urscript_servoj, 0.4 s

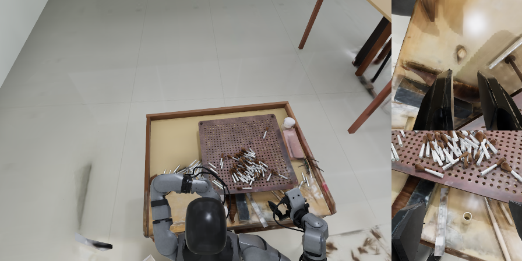R joints 38 -63 -98 -35 72 80 52, 169 -272 160, 73 33 -60, 41 -91 -1, 80. L joints -116 31 -82 -17 3 -44 -71, 164 -36 57, 10 -12 -99, 79 61 1, 23. Camera -111 25 1011, 57 2 -82, 1 -100 -2
servoj([0.6685, -1.1071, -1.7071, -0.6054, 1.2496, 1.3954, 0.9063]) # right
rq_move(0) # right
servoj([-2.0265, 0.5476, -1.4334, -0.2918, 0.0543, -0.7602, -1.2316]) # left
rq_move(181) # left

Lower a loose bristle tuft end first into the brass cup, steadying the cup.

servoj([-2.0204, 0.5421, -1.4478, -0.2895, 0.0363, -0.7649, -1.2313]) # left
rq_move(179) # left
